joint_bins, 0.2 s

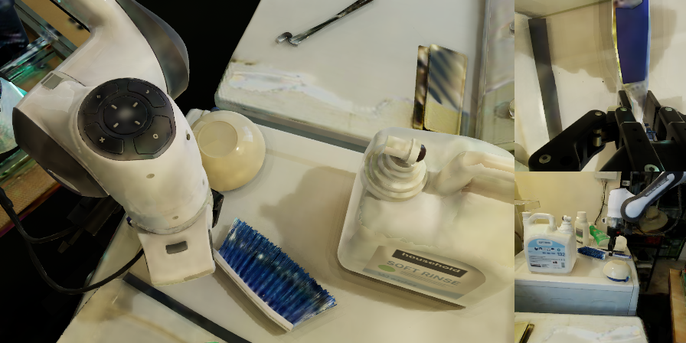R joints -10 8 18 -127 -2 137 -2, 543 73 117, 0 2 -100, -17 98 2, 19. Camera 729 2 715, -30 33 -89, 75 67 0

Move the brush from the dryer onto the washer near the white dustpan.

128 128 128 127 128 129 128 2
